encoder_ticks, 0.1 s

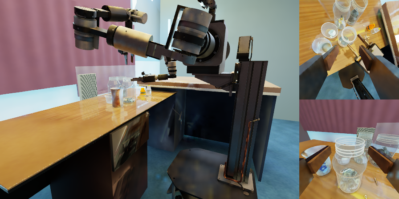R joints -20 100 -9 -100 -16 87 92, 511 48 172, 90 42 -8, 42 -91 0, 74. L joints -18 73 -11 -104 -92 78 -76, 487 129 301, 31 -38 -87, -31 -91 29, 41. Camera -160 1014 290, 47 -85 -23, -88 -48 0
1822,3184,1941,908,1867,3036,3093,74,1844,2875,1923,862,996,2937,1187,41

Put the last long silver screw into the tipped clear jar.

1826,3183,1943,894,1871,3048,3089,74,1844,2875,1923,862,996,2937,1187,42
